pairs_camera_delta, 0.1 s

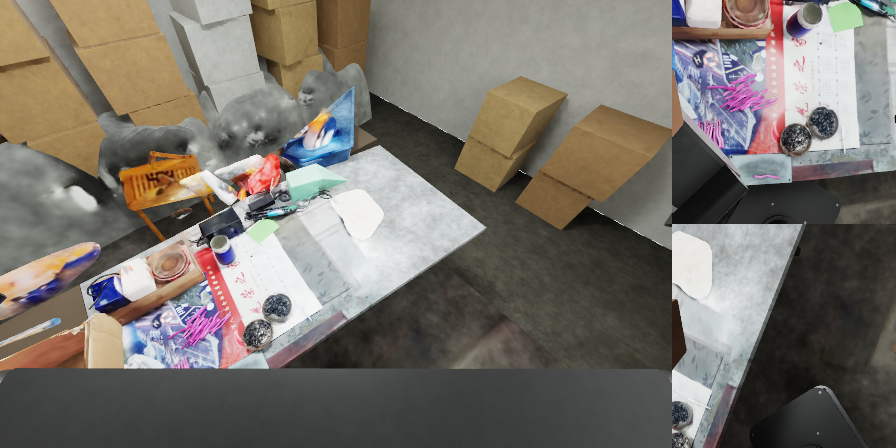R 508 20 384, 1 8 100, 78 62 -5, 75. L -533 29 382, -3 12 99, 81 -58 9, 75. Base. Camera 1049, 0 -63 -78

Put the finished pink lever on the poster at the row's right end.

R: position x=+0 y=+0 z=+0 | L: position x=+0 y=+0 z=+0 rotation rx=-0.1 ry=+0.0 rz=+0.1 | base forward=+10 left=+1 turn_left=-0.8
